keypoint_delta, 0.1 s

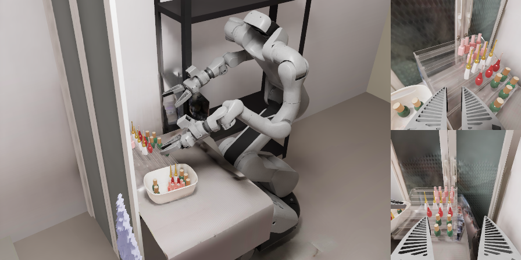R -131 1049 1809, -79 35 -51, -53 2 85, 119. L -147 1123 1478, -81 58 7, 10 1 100, 32. Camera 1272, 0 56 83, 100 0 0

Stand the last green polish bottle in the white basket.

L519510566501506499505508490
